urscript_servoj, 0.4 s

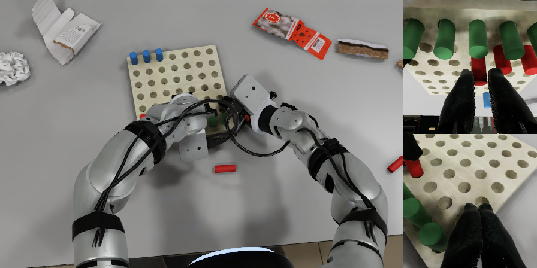R joints -44 -33 73 47 62 -4 22, 401 -61 23, 59 64 -50, 74 -67 1, 0. L joints -78 14 -96 44 39 -20 -45, 386 24 49, 43 4 -90, -9 100 0, 12. Camera 7 31 963, 34 -4 -94, -11 -99 0
servoj([-0.7712, -0.5712, 1.2677, 0.8208, 1.0799, -0.0653, 0.3828]) # right
rq_move(255) # right
servoj([-1.3532, 0.2384, -1.6681, 0.7610, 0.6818, -0.3503, -0.7936]) # left
rq_move(216) # left

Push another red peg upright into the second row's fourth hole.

servoj([-0.7707, -0.5683, 1.2751, 0.8208, 1.0836, -0.0383, 0.3840]) # right
servoj([-1.2745, 0.2892, -1.7092, 0.5329, 0.8078, -0.0822, -0.8325]) # left
rq_move(255) # left
